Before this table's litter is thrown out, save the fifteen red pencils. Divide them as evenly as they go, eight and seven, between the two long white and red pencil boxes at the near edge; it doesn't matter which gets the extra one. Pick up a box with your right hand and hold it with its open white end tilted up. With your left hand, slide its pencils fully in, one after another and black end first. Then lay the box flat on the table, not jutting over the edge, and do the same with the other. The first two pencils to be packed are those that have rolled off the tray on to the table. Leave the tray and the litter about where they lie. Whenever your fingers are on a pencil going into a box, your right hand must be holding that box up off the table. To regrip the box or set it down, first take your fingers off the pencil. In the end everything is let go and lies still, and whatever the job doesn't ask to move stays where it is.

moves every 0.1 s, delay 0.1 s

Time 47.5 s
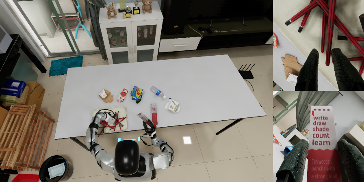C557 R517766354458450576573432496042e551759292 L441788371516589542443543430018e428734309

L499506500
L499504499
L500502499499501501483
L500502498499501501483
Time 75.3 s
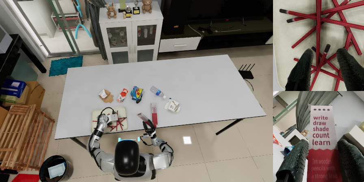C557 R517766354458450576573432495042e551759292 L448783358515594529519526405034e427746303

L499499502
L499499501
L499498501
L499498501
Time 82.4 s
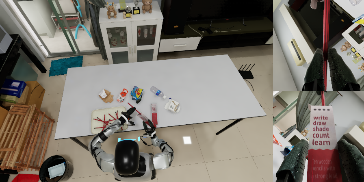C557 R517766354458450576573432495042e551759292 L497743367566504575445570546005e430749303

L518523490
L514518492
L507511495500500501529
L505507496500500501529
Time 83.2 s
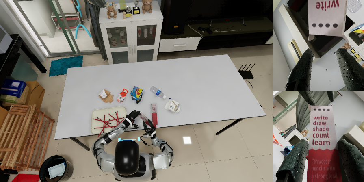C557 R517766354458450576573432495042e551759292 L502749365566504575444569546034e434754302

L503502497
L494499493
L485497489499500500500
L467502489490494499500
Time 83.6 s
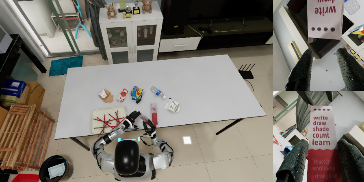C557 R517766354458450576573432495042e551759292 L501750363566505575443568545034e432754301

L455507491482488498500
L447517495474483498500
L446521498470480497500
L445525501468479497500
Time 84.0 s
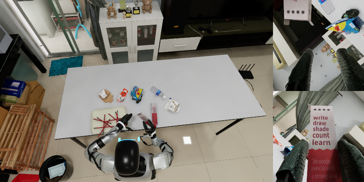C557 R517766354458450576573432495042e551759292 L484755360553524582437575519034e423750294

L444527501467478497500
L443529501467478498500e491489492
L441531501467477498500e494491496
L440531501467477499500
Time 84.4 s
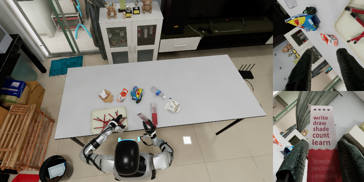C557 R517766354458450576573432495042e551759292 L462767359529558576441573466034e419744291

L439531500466477499500
L440530500466477499500
L439531499466476499500
L444531497469478499500
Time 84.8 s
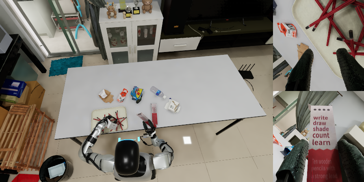C557 R517766354458450576573432495042e551759292 L442776360511584553456552427034e419741294

L450530495471481499500
L462523495478486499500
L471517495483489499500
L483510495491494500500
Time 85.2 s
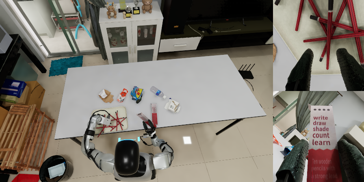C557 R517766354458450576573432495042e551759292 L428784359504596529473529408034e422740300

L491504497496497500500
L497501498
L497500499
L497499500
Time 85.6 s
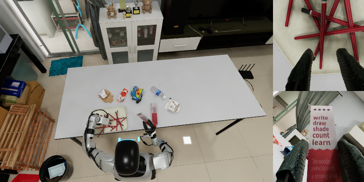C557 R517766354458450576573432495042e551759292 L427785358503596526474526407034e422739301

L498499500
hold
hold
hold
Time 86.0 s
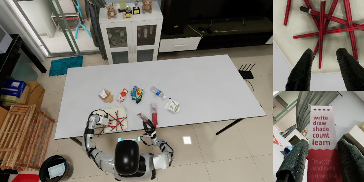C557 R517766354458450576573432495042e551759292 L426785358503597526475526407034e422739301

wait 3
L499507504502500501484
L498513509503501501483
L497520511503501502491
L497523509
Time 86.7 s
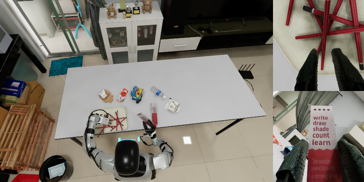C557 R517766354458450576573432495042e551759292 L426788360503596529474528408018e424740303

L498520506
L498516504
L499511502
L500507502
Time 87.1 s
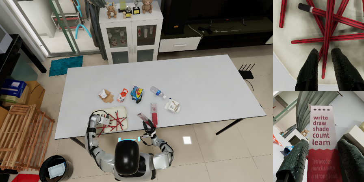C557 R517766354458450576573432495042e551759292 L426793362503596529475528408018e426741305

L501504501
L501502501
L501501501500501500483
L501501501500501500483
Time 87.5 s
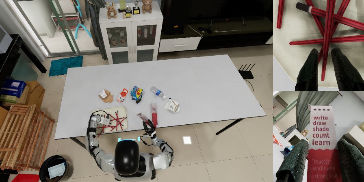C557 R517766354458450576573432495042e551759292 L426795362502596529475528408006e427742305

L501501501500501500494
hold
hold
hold
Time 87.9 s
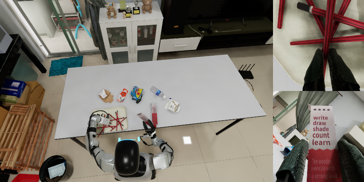C557 R517766354458450576573432495042e551759292 L426795362503596529474529408005e427742305

L500495499500500500507
L500489499
L509484496501493503500
L517482494501486506500
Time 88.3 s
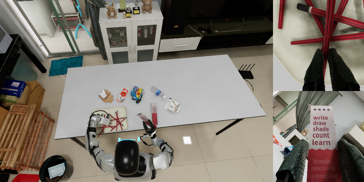C557 R517766354458450576573432495042e551759292 L426793361500596528474527407005e427742305

L526484492503478509500
L528486491504474512500
L526493488504473512500
L523496488504473512500
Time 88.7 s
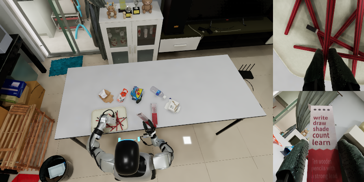C557 R517766354458450576573432495042e551759292 L436790358484595527492526404005e428745304

L511502494503482509500e514499512
L502508498503490505500e506497507
L497512498501496502500
L498511498
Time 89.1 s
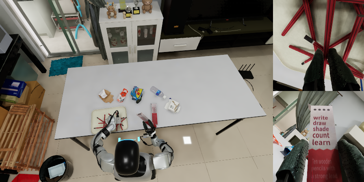C557 R517766354458450576573432495042e551759292 L441792356470592525507528404005e433747308

L498505500
L499502500
L499501500500499500514
L500500500500499500513
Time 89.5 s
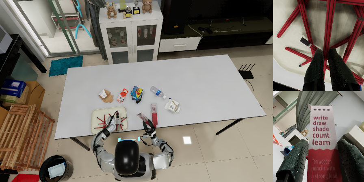C557 R517766354458450576573432495042e551759292 L441793356470592525508528404007e433747308

L500500500500500500508
hold
hold
hold
L499491499500500499517
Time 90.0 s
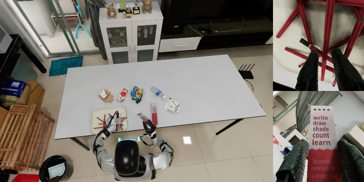C557 R517766354458450576573432495042e551759292 L441793356470592525508528404018e433747308

L499483499500500499517
L489476496498502490509e477477494
L480474492496504481500e466471484
L475481489494505474500
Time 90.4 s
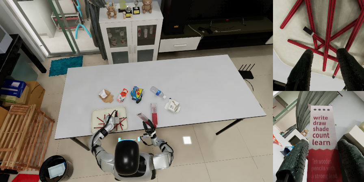C557 R517766354458450576573432495042e551759292 L436787355473594523510527404034e429743306

L483488491494508471500
L487492495496506477500
L490493498498504482500
L496496500499503490500
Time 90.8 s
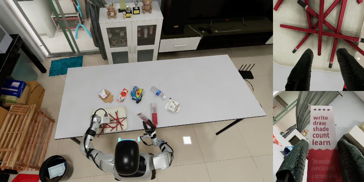C557 R517766354458450576573432495042e551759292 L428783351501598517511517402034e420736299

L497497500500501495500e497494498
L499498500e498495499
hold
hold
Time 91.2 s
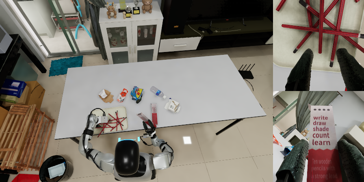C557 R517766354458450576573432495042e551759292 L427782351507598517510516402034e419735299

hold
hold
hold
hold
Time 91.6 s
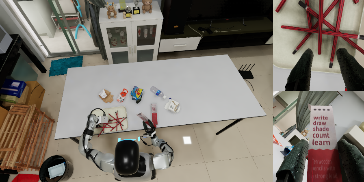C557 R517766354458450576573432495042e551759292 L427782351508598517510516402034e419735299

hold
L498507505501500507483
L495515509502501514483
L494521510502501513491
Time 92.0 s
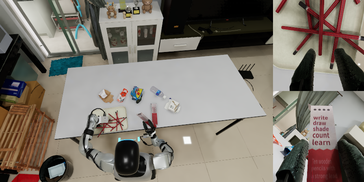C557 R517766354458450576573432495042e551759292 L427783352505598517509517402023e420735299

L494522508501500508500
L495519505500499503500
L495516502
L497512501
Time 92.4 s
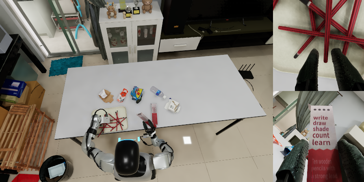C557 R517766354458450576573432495042e551759292 L426791355497598519508519402018e422738302

L498509500
L499505500
L499503499
L499502499499501501482
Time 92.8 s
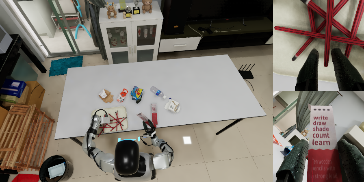C557 R517766354458450576573432495042e551759292 L426792355497598519508519402018e423739302

L499502499500501501482
L499502499500500501495
hold
hold
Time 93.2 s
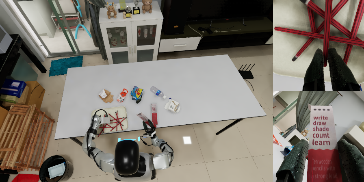C557 R517766354458450576573432495042e551759292 L426792355496598519507519402005e423739302

hold
L500494499499500501507
L500486499
L507469502506504501500
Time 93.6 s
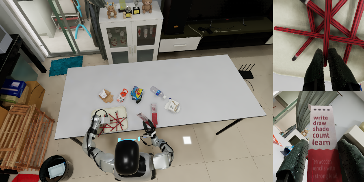C557 R517766354458450576573432495042e551759292 L425792355495598518507518402005e423739302

L515455507513508502500
L530447512524515503500
L541447515531520504500e488485485
L545446518536523505500e490488486
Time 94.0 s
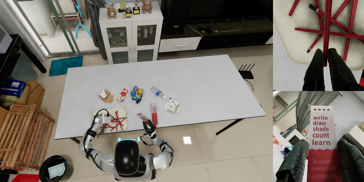C557 R517766354458450576573432495042e551759292 L430779357494594535495534406005e419735298

L547447517536524506500
L547448516536523506500
L544444516537522506500
L543444515537522506500
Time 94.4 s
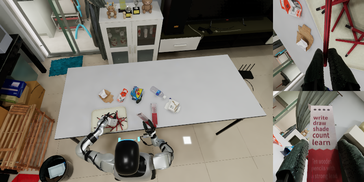C557 R517766354458450576573432495042e551759292 L446763362503572570468567433005e417732295

L542444515537522507500
L543445514537523507500
L543446513537523507500
L543446512537523507500
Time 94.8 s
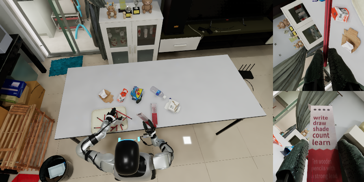C557 R517766354458450576573432495042e551759292 L460745368521537591449583478005e417732296

L542446512537522507500
L537452511533520507500
L532458509529517507500
L523469507522513505500
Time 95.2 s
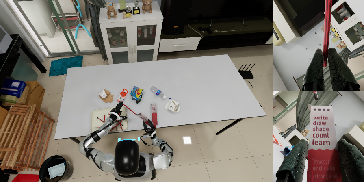C557 R517766354458450576573432495042e551759292 L475728373544501590443578527005e420734300

L516477505516509504500
L507487503509505502500
L503491501505502500500
L501494500
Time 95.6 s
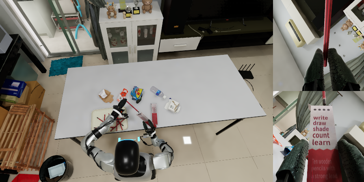C557 R517766354458450576573432495042e551759292 L480722375553489584443569545005e422734303

L500494500
L500494500
L500495500
L499495500
L499495500
L499496500
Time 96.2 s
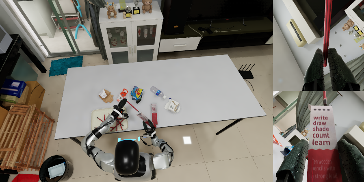C557 R517766354458450576573432495042e551759292 L481722375554488583444569546005e422734304

L499497500
L500498500
hold
hold
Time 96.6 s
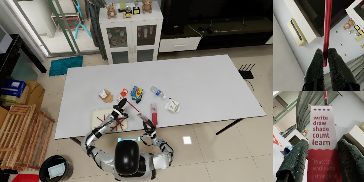C557 R517766354458450576573432495042e551759292 L480721375554487583444569547005e422734304

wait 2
L500504499499500500500
L500507498498501499500
L502509497
L505509496
L509511495
L512515494
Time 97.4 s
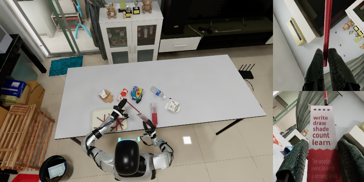C557 R517766354458450576573432495042e551759292 L481723374554487583446570546005e423735304

L513517494
L513517493
L514518492
L515520491
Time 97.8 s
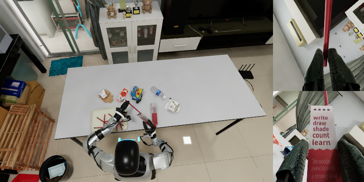C557 R517766354458450576573432495042e551759292 L485727373554487583446570546005e424738304

L519525488
L523529486
L526531485
L526531485
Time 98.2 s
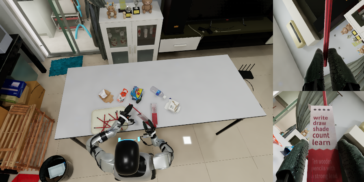C557 R517766354458450576573432495042e551759292 L492735369554488583446571545005e428744305

L525532486
L525532486
L519525489
L514519491
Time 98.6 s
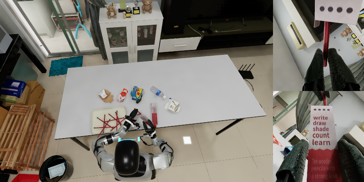C557 R517766354458450576573432495042e551759292 L501745366554487583446571546005e435752305

L508512494501501502529
L505507494500501501529
L504505495500501501518
L504504494
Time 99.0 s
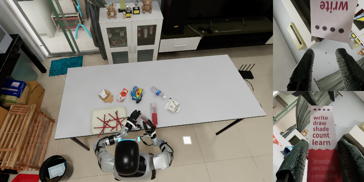C557 R517766354458450576573432495042e551759292 L502748365553487584444569546033e437754305

L504504494
L504504495
L504502496
L494500492499501500500
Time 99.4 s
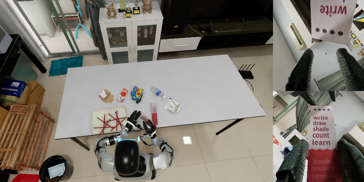C557 R517766354458450576573432495042e551759292 L503748364553487584444569546034e436754304

L485498488498500499500
L470506489487493495500
L462514492478487490500
L458523498470482486500
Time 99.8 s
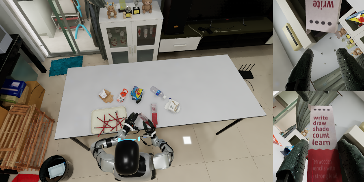C557 R517766354458450576573432495042e551759292 L494752360547497588444576532034e432754300

L460526501468481485500
L460530503467480485500
L459532503466479486500
L460533502465479486500
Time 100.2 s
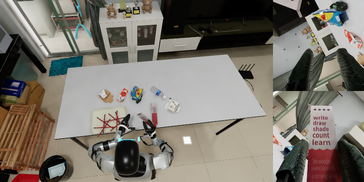C557 R517766354458450576573432495042e551759292 L481761360528523593454589492034e429754297

L460533502465479486500
L460535501465479486500
L459535501465479486500
L458534502465478486500
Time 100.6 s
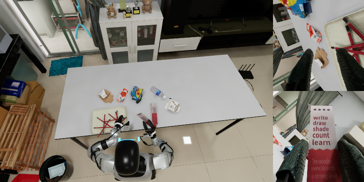C557 R517766354458450576573432495042e551759292 L466774360511561579480579442034e428753297

L459533501465478486500
L463530501469480487500
L466528500472482488500
L475520500479487491500
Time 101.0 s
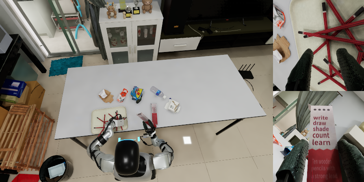C557 R517766354458450576573432495042e551759292 L455783360506583556506556417034e427751299

L482514500484491493500
L491507500492495496500
L496502501496498498500
hold
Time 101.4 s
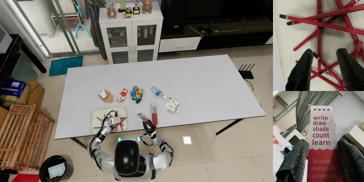C557 R517766354458450576573432495042e551759292 L449788359507591541518540410034e428750300

L499498501
hold
hold
L499499501
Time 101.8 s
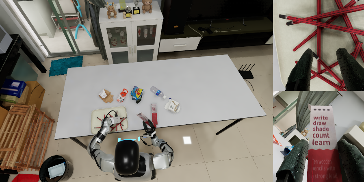C557 R517766354458450576573432495042e551759292 L450788359507591541518539410034e428750301

hold
hold
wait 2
L501499497501507504500
L503499493501515508500
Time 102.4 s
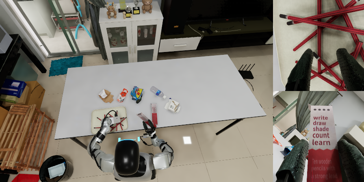C557 R517766354458450576573432495042e551759292 L449787359507591541518539410034e427749300

L507500487502527513500
L511502483501534517500
L512502481501538519500
L513502481501539519500
